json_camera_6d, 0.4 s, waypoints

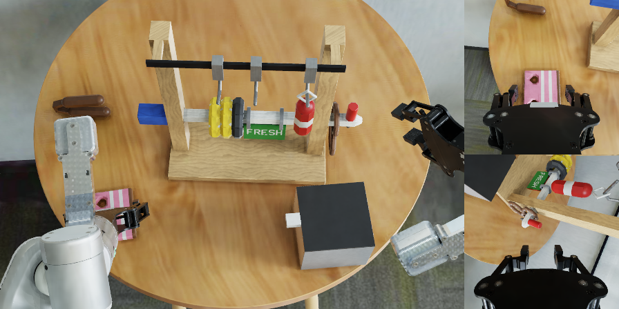R 208 -33 778, -45 -34 83, -48 -69 -55, 32. L -167 77 902, -6 -14 99, 99 -14 4, 69. Camera 877, -2 -45 -89
{"right": {"position": [0.208, -0.033, 0.778], "rotation": [-0.755, 0.640, -0.144, -0.478, -0.688, -0.546], "gripper": 0.032}, "left": {"position": [-0.167, 0.077, 0.902], "rotation": [-0.135, -0.980, -0.147, 0.989, -0.143, 0.042], "gripper": 0.069}}

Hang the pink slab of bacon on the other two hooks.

{"right": {"position": [0.208, -0.033, 0.778], "rotation": [-0.755, 0.640, -0.144, -0.479, -0.688, -0.546], "gripper": 0.032}, "left": {"position": [-0.168, 0.082, 0.927], "rotation": [-0.136, -0.980, -0.148, 0.989, -0.143, 0.040], "gripper": 0.070}}
